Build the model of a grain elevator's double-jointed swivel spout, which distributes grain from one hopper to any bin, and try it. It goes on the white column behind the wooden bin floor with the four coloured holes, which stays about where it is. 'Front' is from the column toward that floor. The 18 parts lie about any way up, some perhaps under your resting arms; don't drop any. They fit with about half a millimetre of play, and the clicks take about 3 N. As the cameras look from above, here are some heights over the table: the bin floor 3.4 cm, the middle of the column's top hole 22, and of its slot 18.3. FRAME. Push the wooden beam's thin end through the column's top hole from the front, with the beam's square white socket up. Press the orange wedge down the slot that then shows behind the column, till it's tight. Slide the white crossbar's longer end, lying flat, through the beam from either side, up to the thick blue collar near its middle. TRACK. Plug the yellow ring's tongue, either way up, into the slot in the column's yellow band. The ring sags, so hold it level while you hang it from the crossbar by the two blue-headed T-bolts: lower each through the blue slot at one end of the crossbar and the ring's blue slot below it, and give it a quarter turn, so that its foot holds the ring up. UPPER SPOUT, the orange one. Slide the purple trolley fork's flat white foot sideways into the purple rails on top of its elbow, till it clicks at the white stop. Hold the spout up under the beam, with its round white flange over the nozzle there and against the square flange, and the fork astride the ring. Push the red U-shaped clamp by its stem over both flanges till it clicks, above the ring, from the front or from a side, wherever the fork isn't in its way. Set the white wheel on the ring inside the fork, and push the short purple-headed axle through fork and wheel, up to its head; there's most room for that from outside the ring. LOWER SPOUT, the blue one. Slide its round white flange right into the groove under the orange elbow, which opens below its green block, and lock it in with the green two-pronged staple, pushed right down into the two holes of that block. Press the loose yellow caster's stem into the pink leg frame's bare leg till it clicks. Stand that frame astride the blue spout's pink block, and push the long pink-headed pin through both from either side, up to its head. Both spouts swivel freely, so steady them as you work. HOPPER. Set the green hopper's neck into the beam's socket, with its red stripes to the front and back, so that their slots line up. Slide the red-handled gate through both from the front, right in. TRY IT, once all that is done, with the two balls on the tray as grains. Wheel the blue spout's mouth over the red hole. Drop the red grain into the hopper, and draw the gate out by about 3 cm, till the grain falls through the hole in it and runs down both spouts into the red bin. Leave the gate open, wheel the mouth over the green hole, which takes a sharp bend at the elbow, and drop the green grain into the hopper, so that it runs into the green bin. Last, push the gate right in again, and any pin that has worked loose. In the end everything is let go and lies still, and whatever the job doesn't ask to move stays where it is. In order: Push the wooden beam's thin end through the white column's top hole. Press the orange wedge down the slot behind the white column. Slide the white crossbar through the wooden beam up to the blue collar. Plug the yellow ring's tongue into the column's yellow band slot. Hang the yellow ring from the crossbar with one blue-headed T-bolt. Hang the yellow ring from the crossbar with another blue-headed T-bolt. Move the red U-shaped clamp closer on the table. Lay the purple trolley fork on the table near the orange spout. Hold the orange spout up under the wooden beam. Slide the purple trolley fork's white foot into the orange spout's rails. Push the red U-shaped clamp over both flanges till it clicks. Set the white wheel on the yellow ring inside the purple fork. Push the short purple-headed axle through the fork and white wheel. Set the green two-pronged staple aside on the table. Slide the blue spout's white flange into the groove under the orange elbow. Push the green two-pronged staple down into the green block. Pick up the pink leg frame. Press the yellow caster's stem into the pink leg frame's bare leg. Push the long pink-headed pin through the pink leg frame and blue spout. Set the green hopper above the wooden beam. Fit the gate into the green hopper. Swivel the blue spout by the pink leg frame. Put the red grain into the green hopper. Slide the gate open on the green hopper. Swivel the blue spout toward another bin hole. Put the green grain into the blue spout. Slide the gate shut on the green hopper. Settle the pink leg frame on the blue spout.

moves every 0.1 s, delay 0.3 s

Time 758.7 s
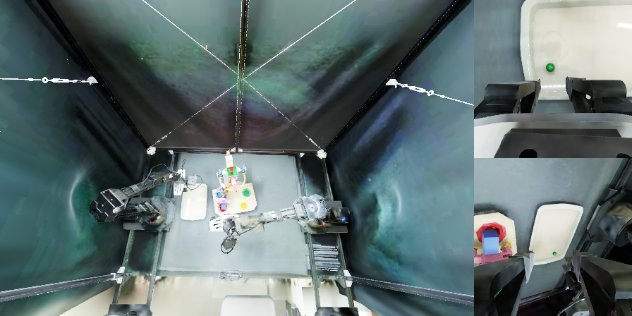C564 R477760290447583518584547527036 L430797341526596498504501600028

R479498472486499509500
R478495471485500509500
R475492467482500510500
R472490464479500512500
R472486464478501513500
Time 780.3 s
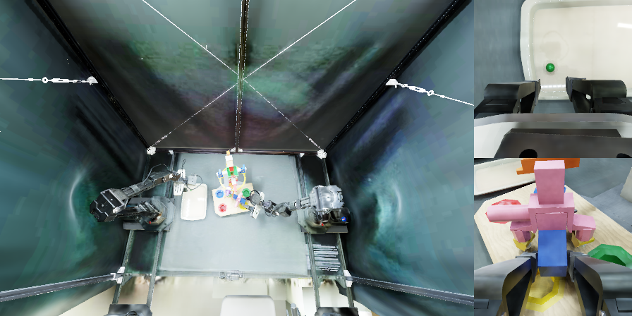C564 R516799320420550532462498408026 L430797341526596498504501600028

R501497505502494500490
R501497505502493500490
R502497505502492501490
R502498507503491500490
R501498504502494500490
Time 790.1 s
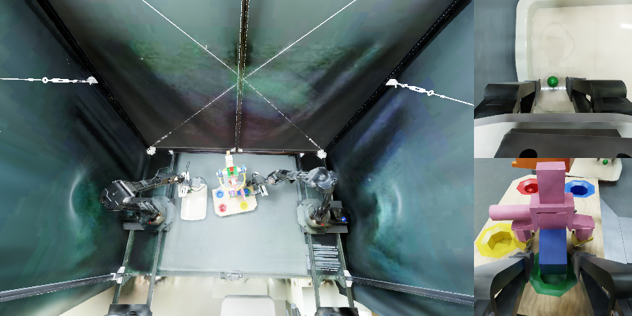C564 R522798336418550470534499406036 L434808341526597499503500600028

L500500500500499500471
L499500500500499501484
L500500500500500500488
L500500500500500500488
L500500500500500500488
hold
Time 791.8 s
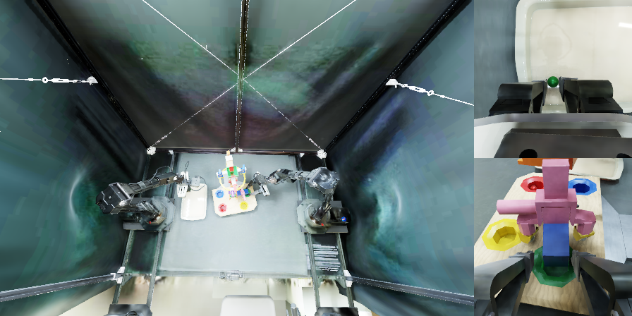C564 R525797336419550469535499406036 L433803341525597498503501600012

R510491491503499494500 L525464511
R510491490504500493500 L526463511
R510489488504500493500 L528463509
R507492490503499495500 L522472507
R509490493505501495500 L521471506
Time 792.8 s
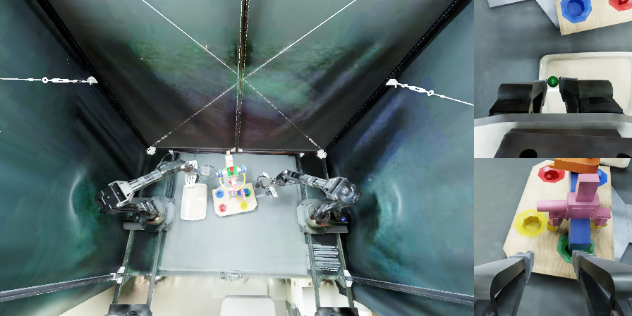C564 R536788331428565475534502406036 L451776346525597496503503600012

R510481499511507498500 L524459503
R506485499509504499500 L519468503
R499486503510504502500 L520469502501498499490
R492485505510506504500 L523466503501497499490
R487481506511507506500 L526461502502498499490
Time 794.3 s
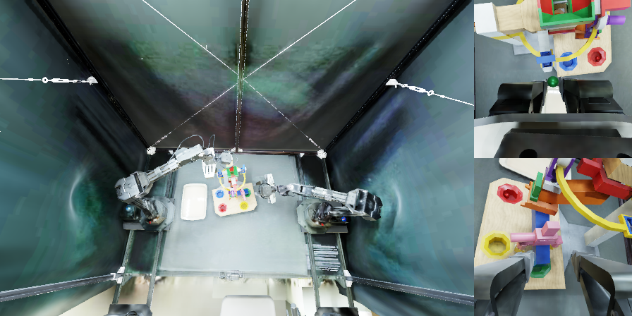C564 R530770332421558518510541409036 L478741346522597499493502600012

R479473504511514508500 L534491499502495497490
R482472502511517508500 L532500498502494497490
R489474497512519506500 L521505498502496496490
R495477494512520504500 L510507499502499496490
R505481489512520500500 L503501501502500497490
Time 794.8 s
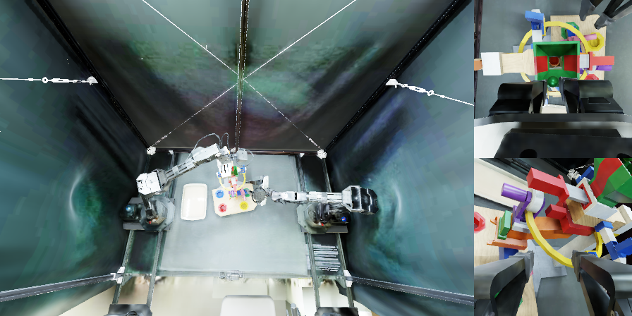C564 R519760333420541543488559420036 L497738345522598503484501599012

R512484487512521498500 L499494502501500497490
R519488483511520495500 L498489501501499497490
R524489480510520494500 L499489501501499497490
R528490478510519492500 L498488502501499497490
R530491476510518491500 L498488502501500497490
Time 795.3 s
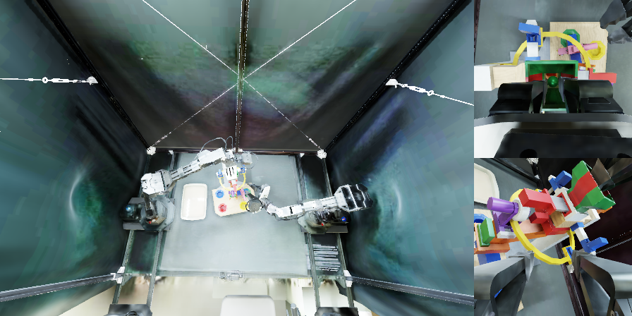C564 R521755329435533568471572437036 L500742345523597503483500599012

R520490478511518494500 L498488501501500497490
R509488481513518497500 L499490500
R490489489513516503500 L499492501
R478491495512513507500 L500495501
R474492498511510510500 L500496502
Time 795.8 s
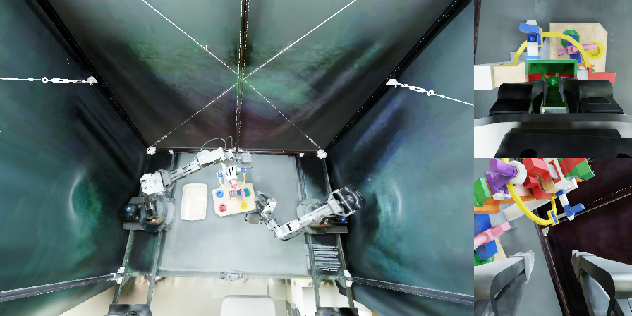C564 R533753319461528588469586459036 L500741345523597504483500599012

R483491501507507508500 L500498501
R486492502506505508500
R486493502506505508500
R486493501506505508500
R487493501505504507500
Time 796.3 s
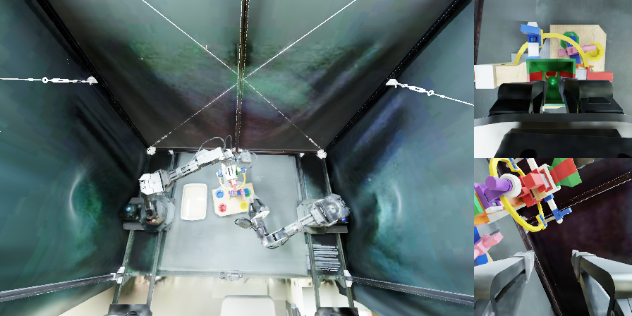C564 R526753316474513596461589477036 L500740345525597504483500599012

R490493502505504507500
R491493502504503507500
R491493502504503506500
R491493501504503506500
R492492501504503507500
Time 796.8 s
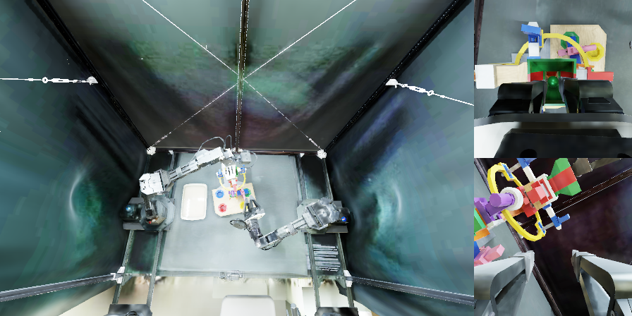C564 R521755316479506597455588485036 L499740345525597504483500599012

R494492502503502506500
R496491502502501505500
R497490502501501505500
R498491501501501505500
R498491501501501505500
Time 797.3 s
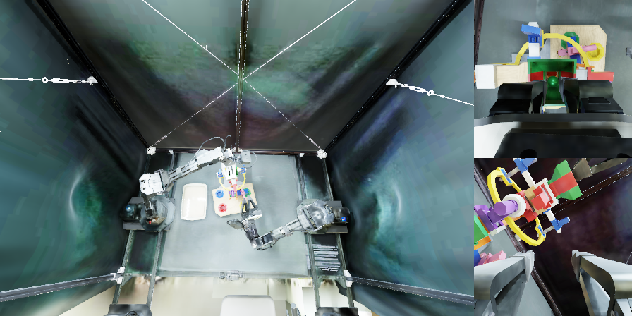C564 R519756316481502598453588489036 L499740345525597504483500599012

R499492501501500503500
R499496501
R500497501
R500498500
hold
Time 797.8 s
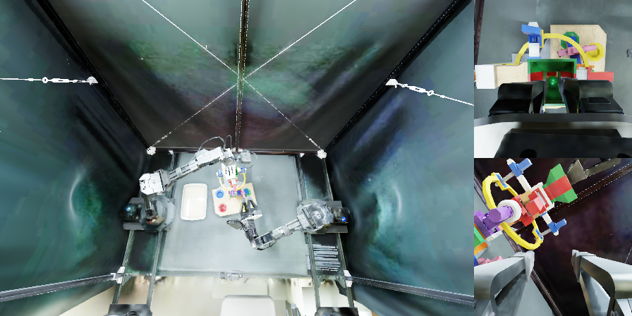C564 R518754316481500598450586490036 L499740345525597504483500599012

R500498500
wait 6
L500499500500500500514
L500500501501499500509
L500500500500500500506
hold
hold
hold
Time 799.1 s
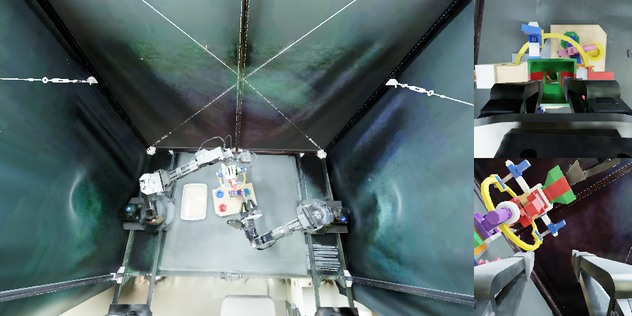C564 R518754316481500598450586490036 L499740345525597504483500599021

hold
hold
hold
hold
hold
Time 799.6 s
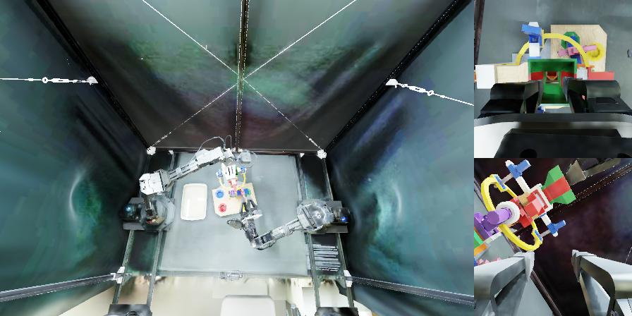C564 R518754316481500598450586490036 L499740345525597504483500599021

hold
hold
R495499499500501500463 L500494500
R489499498500501501464 L500488500
R478502497500501500478 L495482505
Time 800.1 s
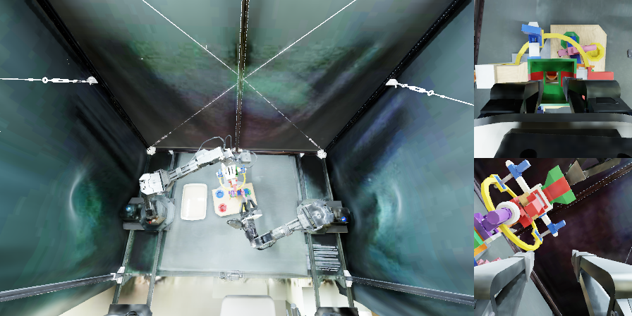C564 R518754316481500598450586490036 L499740345525597504483500599021

R471505498 L489481511
R474506504 L480488521500500502500
R480506510 L473496527500500503500
R486505512 L473498525
R492505508 L473505522
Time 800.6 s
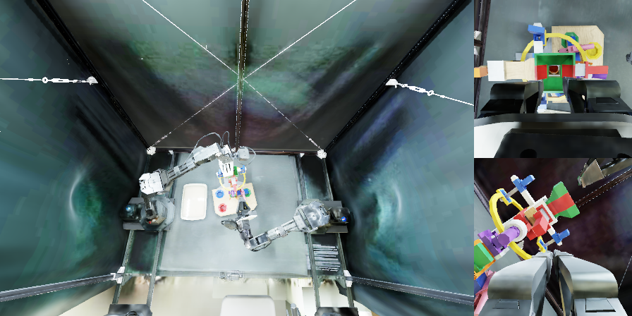C564 R511752315482501598448585490000 L496732346526597505484500599021

R496505503 L477514518
R497505500 L481517515
R498505500 L484517513
R498505499 L487514509
R498505500 L490513506
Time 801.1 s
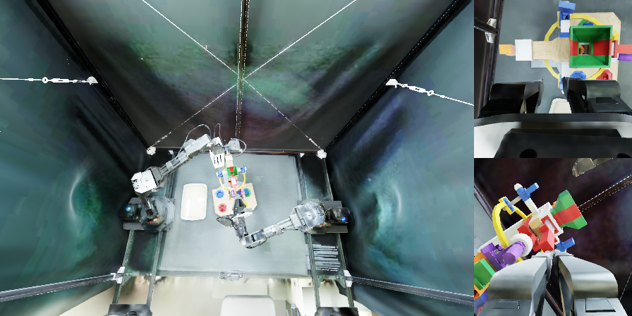C564 R507752318483501598447584490000 L486732357525597505484499599021

R498504500 L492511505
R499502500 L494512504
L495511503
L495510502
L495510503
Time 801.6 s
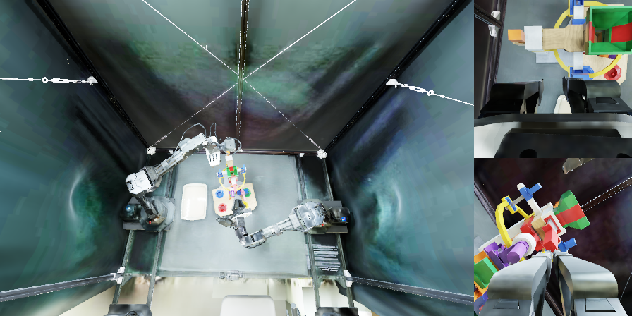C564 R506753318482501598449585490000 L481736360525597505484499599021

L495510503
L495509503
L497507502
L499506501
L499506500
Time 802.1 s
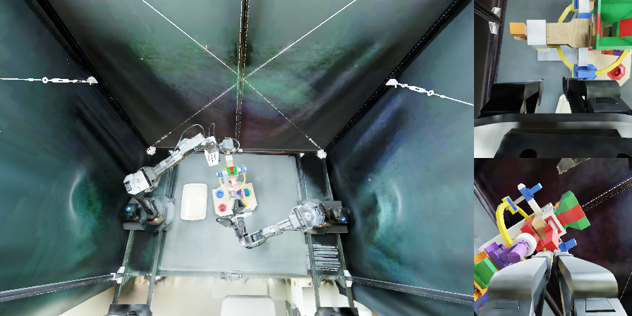C564 R506753318482500598449585490000 L479739361525597505484499599021

L498505500
L499505501
L499504500
L500503500
L500502500
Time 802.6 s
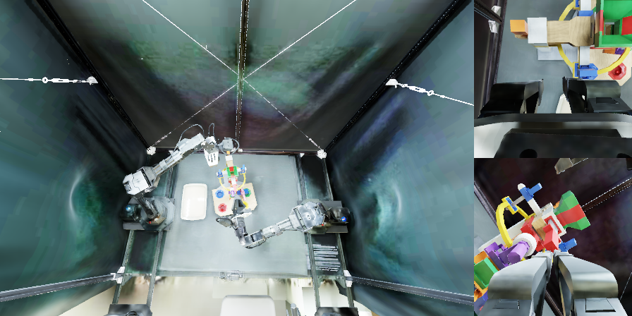C564 R506753318482500598449585490000 L479739362524597505484499599021

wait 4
R500501502501501501500
R499502504
R498502506501500502500
R498501507
R499501507
R499501506
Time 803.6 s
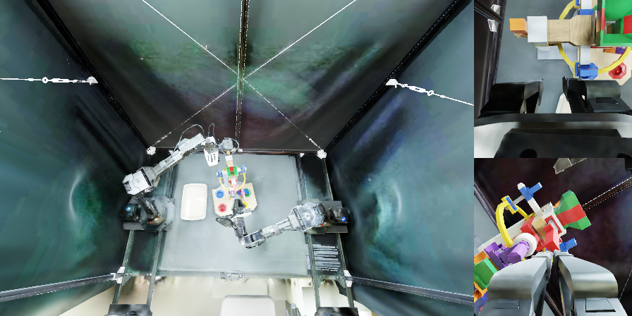C564 R506754319483500599449585491000 L478740362524597505484499599021

R500501506
R500502507
R500502506
R501502507
R501502508
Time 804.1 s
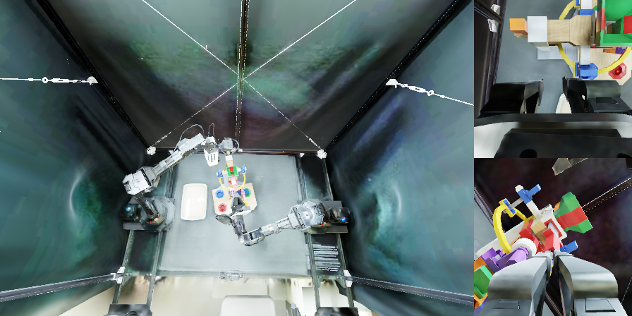C564 R505754321483499598447585491000 L479740362524597505484499599021

R501502509
R502502510
R502501510
R501501507
R502501507
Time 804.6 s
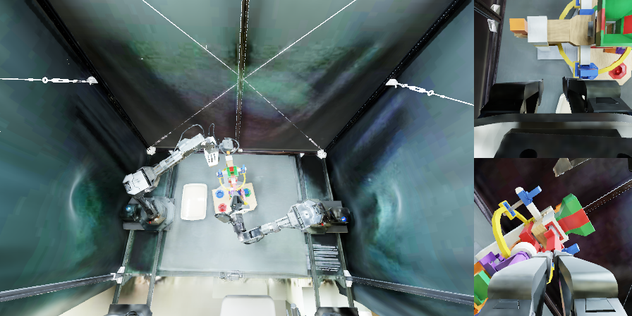C564 R504754323482499598447584491000 L479740362524597505484499599021

R502501508
R501501507
R501500507
R502500507
R502500506
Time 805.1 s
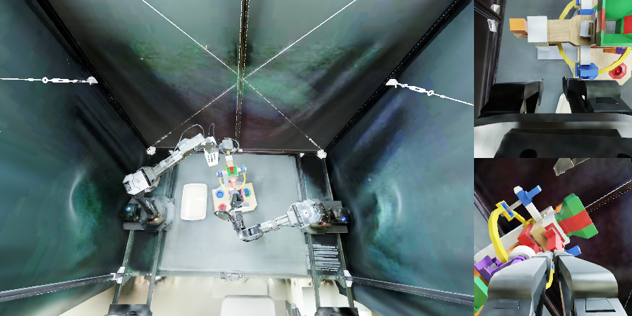C564 R504754326483499598448585491000 L479740362524597505484499599021

R502500506
R502499505
R502499505
R502500505
R503500506
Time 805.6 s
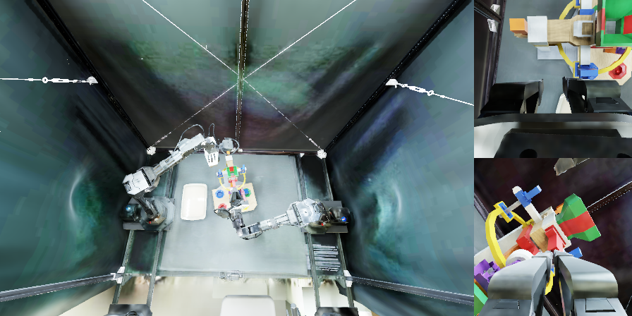C564 R503754328483499598448585491000 L479740362524597505484499599021

R503499506
R502499505
R502499504
R503499504
R503499504
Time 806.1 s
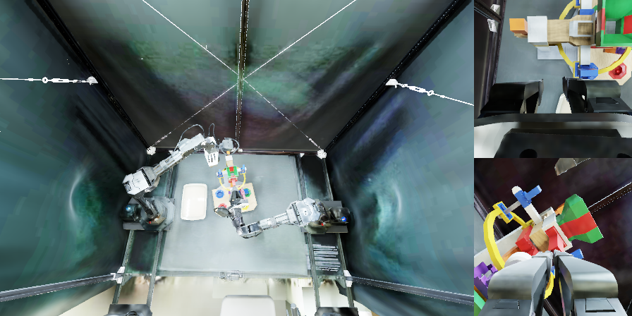C564 R503754330483499598448585491000 L479740362524597505484499599021

R503498504
R503499504
R503499504
R503498504
R502498503
R502499503
R502499502
R502499503
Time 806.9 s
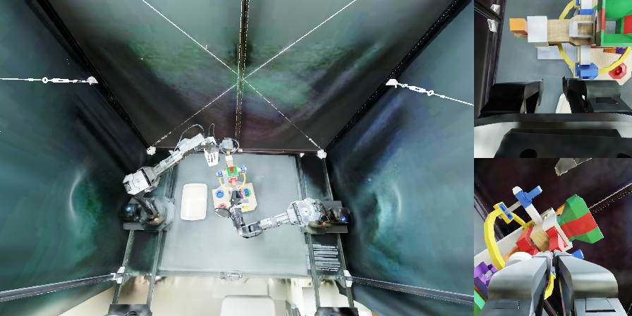C564 R503754330482499598448585491000 L479740362524597505484499599021

R501499503
R500499502
R501499503
R501500502
R501500502
R500499502
R501500502
R500500500
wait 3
R501499495
R501500489
R501496480
R499492470500500500500
R494496457500501500500
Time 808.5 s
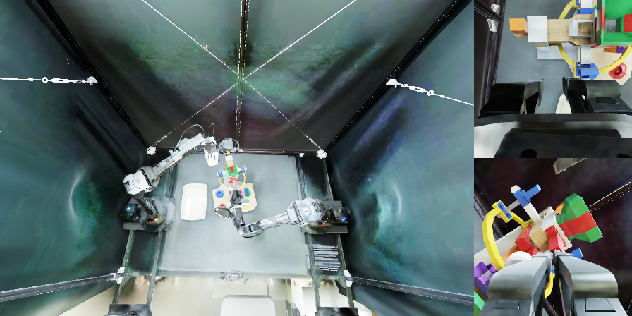C564 R504754330483499599447585492000 L479740362524597505484499599021

R490504448500502499500
R489509454
R490517463500499498500
R492522470500499498500
R493525472500499498500
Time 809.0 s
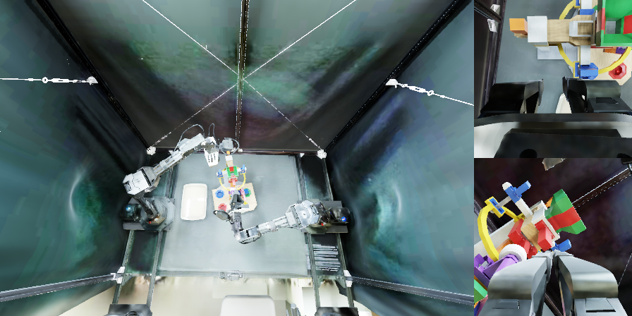C564 R505752323491499600447584496000 L479740362524597505484499599021

R493521472
R493518472500497500500
R493516474
R494512479500497500500
R494511483500497499500
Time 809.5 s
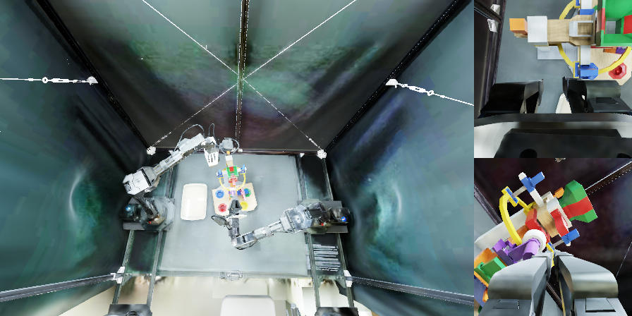C564 R504758318496499600448585499000 L479740362524597505484499599021

R494511485500496499500
R494510486500496500500
R494511488500496499500
R494510488500496499500
R495509487500496499500
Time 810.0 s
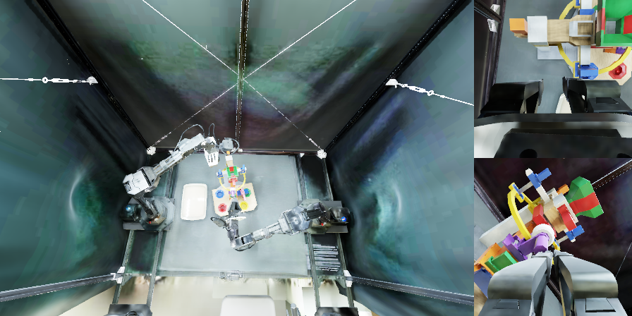C564 R504761317497500600447585499000 L479740362524597505484499599021

R495508486500496499500
R495509485500496499500
R495508485500496499500
R495508485501496499500
R496505487500497499500
R497503488
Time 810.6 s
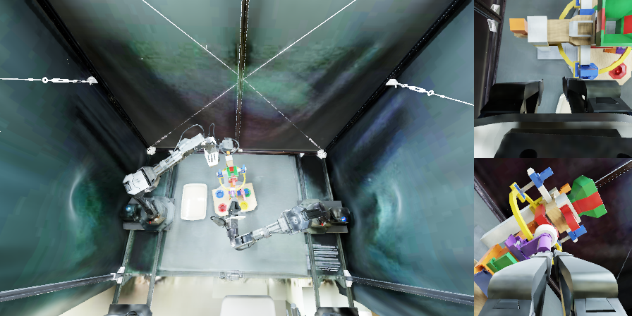C564 R503762318497500600448585499000 L479740362524597505484499599021

R498500493
R499500498
hold
hold
hold
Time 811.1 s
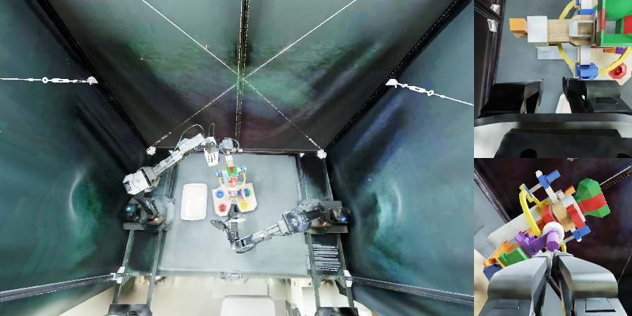C564 R503763314495500600448586497000 L479740362524597505484499599021

R500501503
R500501505
R500500506
R501500507
R501500509
R502499509
R502499509
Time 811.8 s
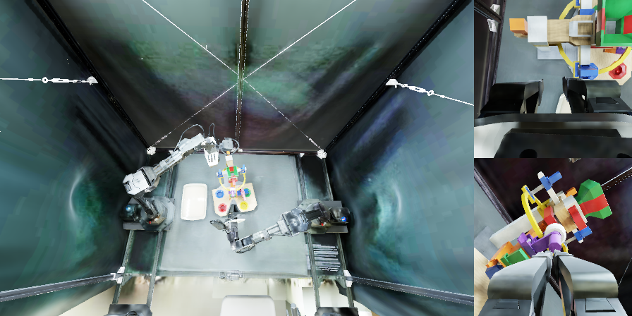C564 R502764314494500600448585496000 L479740362524597505484499599021

R502499508
R502499508
R502498507
R503498508
R503498508
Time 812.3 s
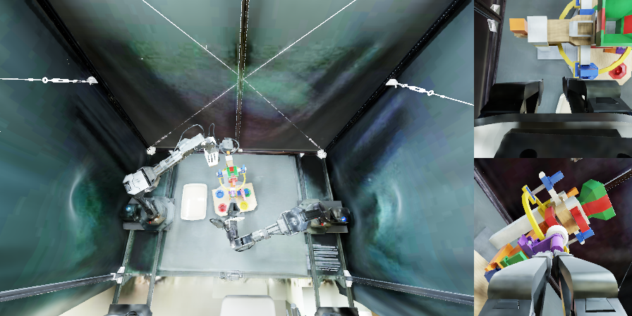C564 R502764316494501600449586496000 L479740362524597505484499599021

R503497509
R503497508
R503497506
R503495504
R503495505
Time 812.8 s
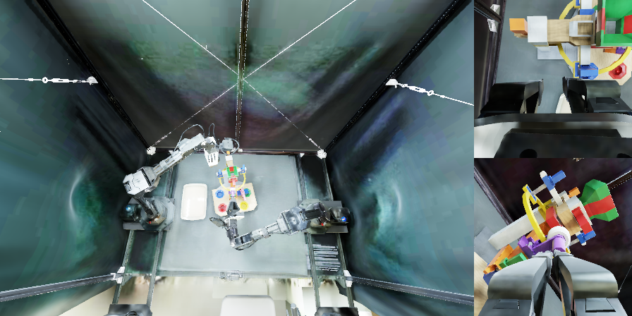C564 R501765318494500600449586497000 L479740362524597505484499599021

R503496505
R503495504
R503495504
R502496504
R501498504
R501498504
R501498503
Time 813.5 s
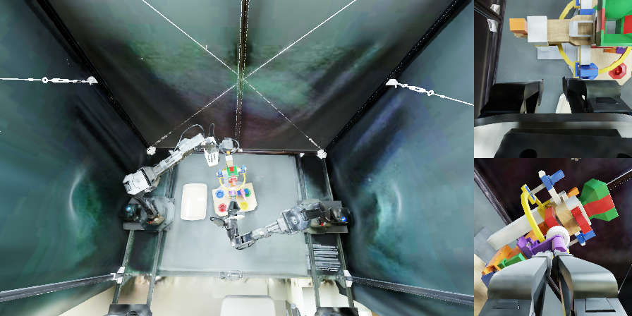C564 R502764318494500600449586497000 L479740362524597505484499599021

R501498503
R500500500
R500500500
hold
hold
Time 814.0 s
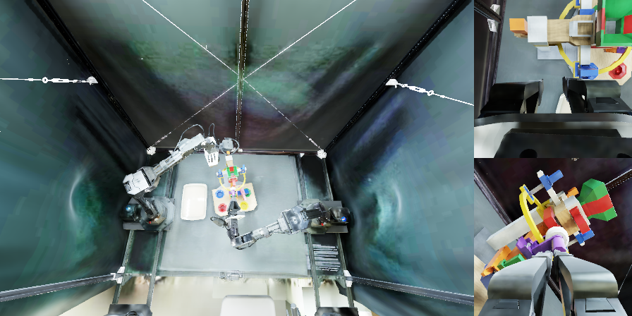C564 R502764318494500600449586497000 L479740362524597505484499599021

R500501494500500500534
R501500489500500500534
R499500476500500500524
R495501465500499500506
R492504457
R491508455499496498500
R492508460499496498500
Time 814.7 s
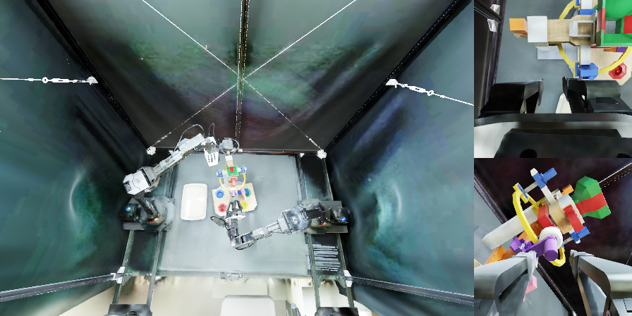C564 R503761316497499600447585499033 L479740362524597505484499599021

R493508467500497498500
R495508474500497498500
R495509476500497498500
R496508477500497498500
R496508477500497498500
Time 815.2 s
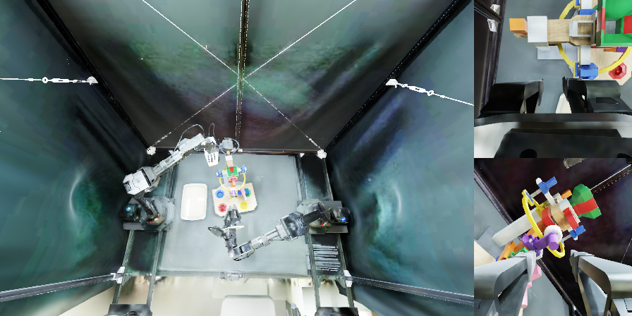C564 R501761305496499600447585498033 L479740362524597505484499599021

R497508478500497498500
R497508478500497498500
R496508479500497498500
R496508479500497498500
R497507481500497498500
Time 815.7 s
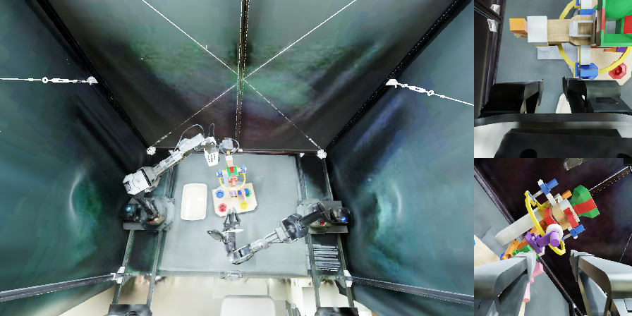C564 R500761302496499600447585498033 L479740362524597505484499599021

R498508483500497498500
R498507485500497498500
R498508486500497498500
R498508485500497498500
R497508486500497498500
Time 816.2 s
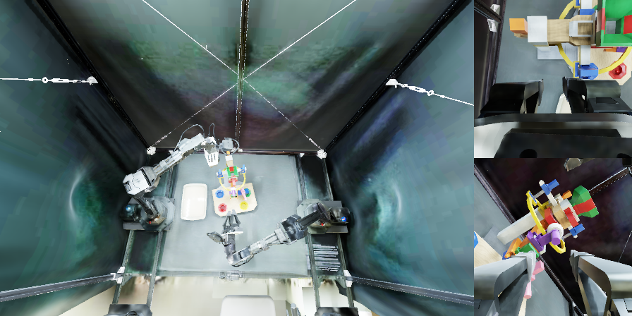C564 R500762300496499600447585498033 L479740362524597505484499599021

R498506488500497498500
R499503493
R500502497
hold
hold
hold
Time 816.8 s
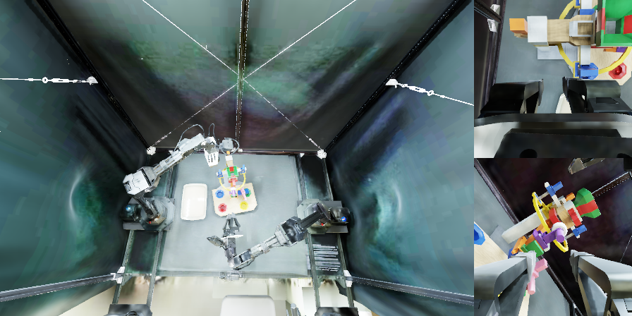C564 R499763296493499600449586497033 L479740362524597505484499599021

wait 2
L498500497500499502500
L498500493500498504500
L496499489501496507500
L497497483502495509500
L496497479503494511500
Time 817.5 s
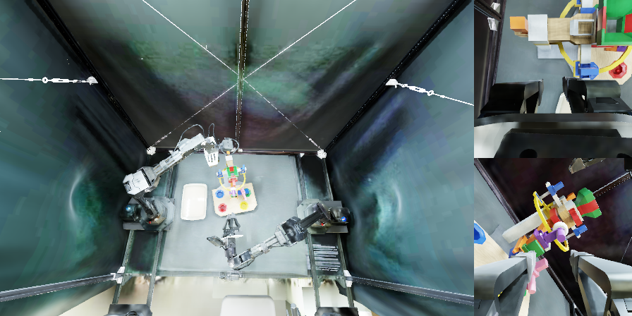C564 R499763296493500600449586497033 L478740362523597505483499598021

L495499476504492513500
L495505473507490513500
L496511470510489513500
L495519468513490513500
L493521467514490512500
